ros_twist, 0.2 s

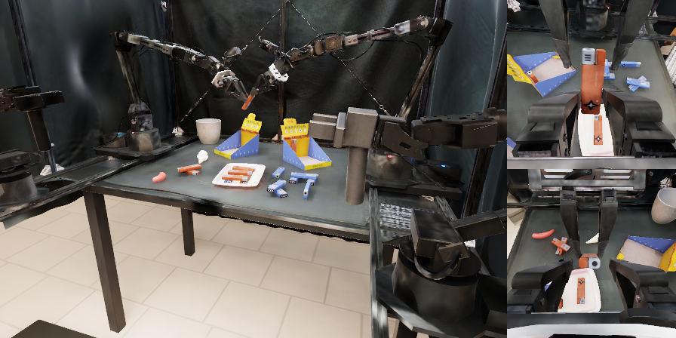R 4 -26 275, 0 82 -58, 100 0 -1, 44. L 1 10 254, 0 -82 -57, -100 -4 6, 24. Camera -979 -378 350, 89 33 -32, 35 -94 0

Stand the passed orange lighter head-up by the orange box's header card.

right_twist: {linear: {x: 0.000, y: 0.000, z: 0.000}, angular: {x: 0.00, y: 0.00, z: 0.00}}
right_gripper: {position: 0.045}
left_twist: {linear: {x: 0.000, y: 0.000, z: 0.000}, angular: {x: 0.00, y: 0.00, z: 0.00}}
left_gripper: {position: 0.000}
